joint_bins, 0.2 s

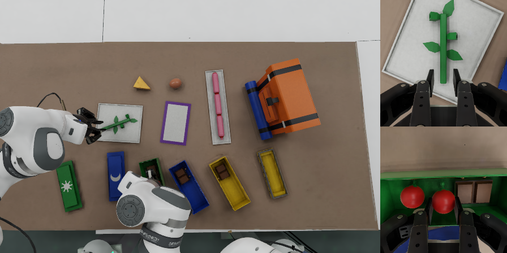R joints 29 25 31 -109 -18 130 -32, 325 128 37, 0 1 -100, 98 22 0, 35. L joints 1 7 -7 -129 -22 140 83, 554 348 62, 9 -24 -97, -94 -35 0, 30. Camera 450 -11 870, 12 1 -99, -1 -100 -1

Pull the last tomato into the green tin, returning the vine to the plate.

128 128 128 128 128 128 128 0 128 128 128 128 128 128 128 88
